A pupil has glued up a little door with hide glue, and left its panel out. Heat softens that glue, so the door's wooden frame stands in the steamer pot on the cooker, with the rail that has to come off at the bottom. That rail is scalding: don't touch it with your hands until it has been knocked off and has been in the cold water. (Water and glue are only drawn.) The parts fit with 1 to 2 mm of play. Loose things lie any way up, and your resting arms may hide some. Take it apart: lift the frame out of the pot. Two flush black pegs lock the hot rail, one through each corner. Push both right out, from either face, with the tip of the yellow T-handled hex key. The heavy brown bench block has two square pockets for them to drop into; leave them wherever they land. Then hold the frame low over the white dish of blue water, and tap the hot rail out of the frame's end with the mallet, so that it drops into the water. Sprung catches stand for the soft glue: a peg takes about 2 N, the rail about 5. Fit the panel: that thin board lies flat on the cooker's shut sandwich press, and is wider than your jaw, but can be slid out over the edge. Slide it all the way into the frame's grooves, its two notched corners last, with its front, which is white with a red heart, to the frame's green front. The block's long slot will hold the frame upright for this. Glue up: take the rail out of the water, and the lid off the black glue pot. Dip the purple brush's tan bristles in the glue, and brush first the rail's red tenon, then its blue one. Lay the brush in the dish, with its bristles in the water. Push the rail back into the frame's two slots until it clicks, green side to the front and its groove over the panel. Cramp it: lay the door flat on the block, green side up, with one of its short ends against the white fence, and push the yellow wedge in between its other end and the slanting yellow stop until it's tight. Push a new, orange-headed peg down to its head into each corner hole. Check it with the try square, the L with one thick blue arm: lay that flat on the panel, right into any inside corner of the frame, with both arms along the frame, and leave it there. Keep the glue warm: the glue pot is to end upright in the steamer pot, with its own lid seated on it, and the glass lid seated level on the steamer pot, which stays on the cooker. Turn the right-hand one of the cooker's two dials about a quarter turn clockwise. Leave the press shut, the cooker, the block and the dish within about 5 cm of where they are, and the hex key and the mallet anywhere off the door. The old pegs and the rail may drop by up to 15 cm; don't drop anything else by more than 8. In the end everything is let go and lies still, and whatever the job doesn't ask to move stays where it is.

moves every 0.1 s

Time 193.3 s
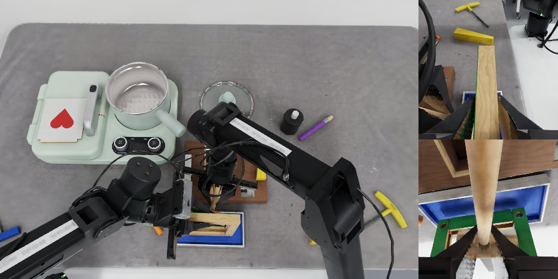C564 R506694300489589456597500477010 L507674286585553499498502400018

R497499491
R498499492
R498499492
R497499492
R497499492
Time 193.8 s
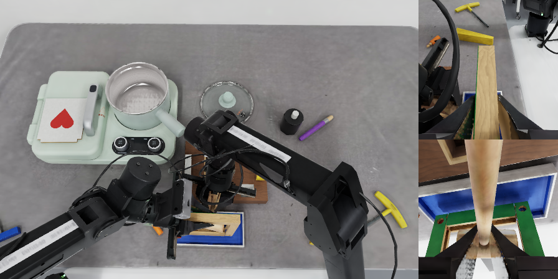C564 R505694297489589456597500477010 L507674286585553499498502400018

R498499495
R499498498
R500498499
R500498499
R500498499
R500498499
hold
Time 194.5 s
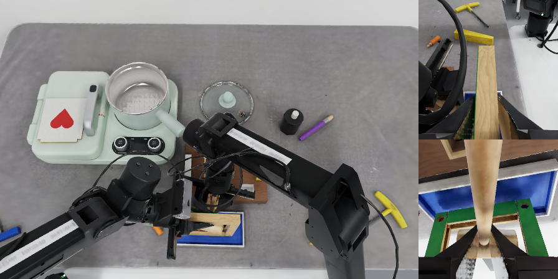C564 R504694296489589456597500476010 L507674286585553499498502400018

hold
hold
hold
R499509500499501501491 L500496501
R497516500499501503491 L499494501
R496518502499501503491 L499494500
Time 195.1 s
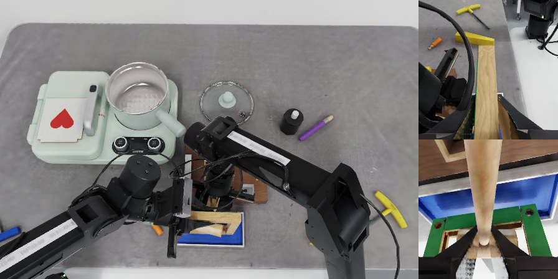C564 R504697295487588455597502475010 L507673287585553499498502400018

R496516503499501503491 L498496500
R498512504 L500490501
R501509506 L502485502501501497490
R504508507503500498491 L503483502502501496490
R504508506503500497491 L504482502502501496490
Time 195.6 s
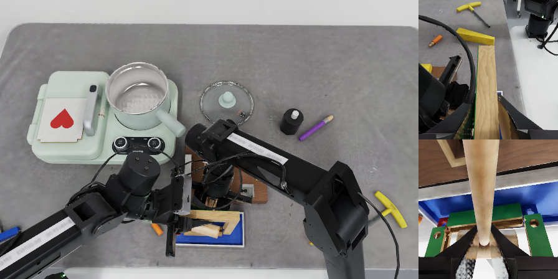C564 R503700295483587454596505474010 L506670287585553499498502400018

R503505504 L502486500
R501503502 L500492500
R501502502 L499496499
L499499499
L498501498
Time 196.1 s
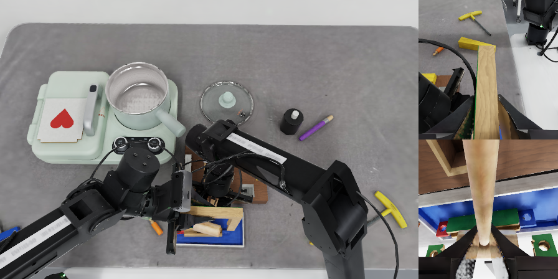C564 R503701296485588454596503474010 L507667288585552500498503400018

L498501499
L499501499
hold
hold
R500491508
R500481515
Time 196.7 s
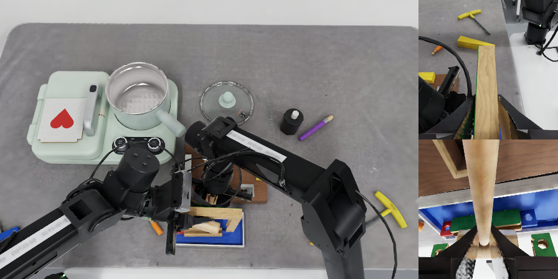C564 R503699298484588455596504473010 L507667287585552499498502400018

R503479522
R505482525499498499491
R510487524501496499491
R515489521502494500491
R523493516505489501491
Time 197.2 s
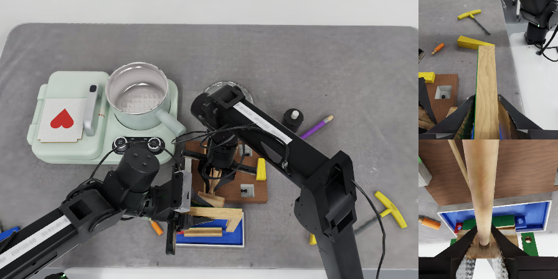C564 R506691311485589458597506478010 L507667287585552499498502400018

R529497512508486502491
R534498509510483502491
R535497509511482503491
R536499509511480502491
R536500509512480501491
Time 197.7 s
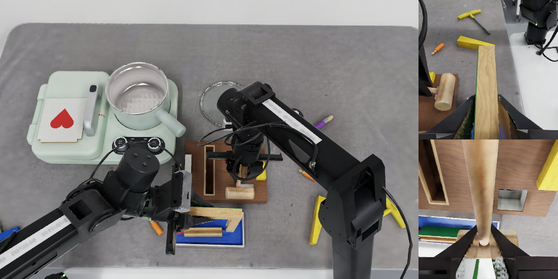C564 R522691314492594468599509504010 L507667287585552499498502400018

R536501510511479500491
R537500510511479499491
R538501510510479498491
R538500510509479497491
R538501510508478496491
